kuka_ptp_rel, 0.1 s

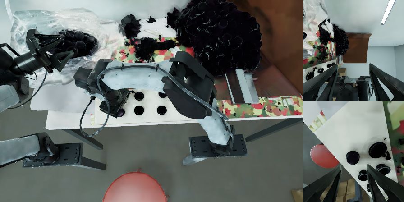R joints 67 122 96 -64 0 5, 160 62 53, 0 -1 -100, 88 -47 0, 59. L joints 11 71 27 44 70 -90, 307 207 245, 50 -86 0, 2 1 100, 73. Camera -103 -55 719, 39 -2 -92, -5 -100 0

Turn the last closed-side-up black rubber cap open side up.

R: PTP_REL {A1 0.11, A2 0.39, A3 -0.65, A4 0.95, A5 0.00, A6 0.13}
R: GRIP(60.5)
L: GRIP(73.6)
